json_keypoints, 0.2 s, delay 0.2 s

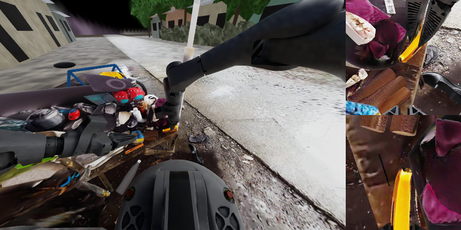R 487 43 465, 17 5 -98, 95 26 18, 15. L 331 229 566, 57 -52 -64, -68 -74 0, 6. Base. Camera 46 25 966, 75 1 -66, 1 -100 0
{"right": {"points": [466.8, 37.7, 583.4, 470.8, 38.8, 462.3, 503.8, 47.7, 468.4]}, "left": {"points": [262.7, 290.9, 643.3, 321.9, 219.2, 566.3, 339.6, 238.5, 566.4]}, "base": [0.0, 0.0, 0.000]}

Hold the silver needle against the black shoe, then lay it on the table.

{"right": {"points": [456.5, 33.8, 589.9, 462.1, 35.2, 469.1, 490.7, 43.1, 474.2]}, "left": {"points": [262.8, 290.9, 643.6, 321.4, 218.7, 566.5, 340.0, 239.0, 566.6]}}
